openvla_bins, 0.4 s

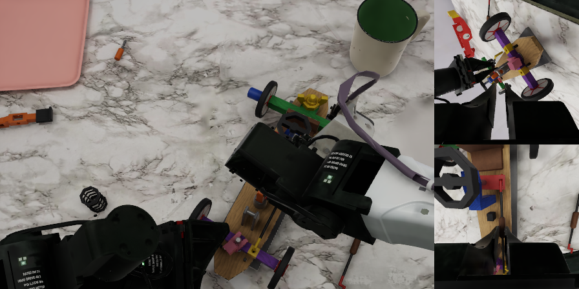R 104 65 637, 11 -14 98, 85 53 -2, 10. L 0 126 578, 81 14 58, -59 32 75, 13. Camera 697, -5 -41 -91

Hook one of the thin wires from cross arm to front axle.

127 130 130 138 139 123 0 128 127 128 129 128 127 35
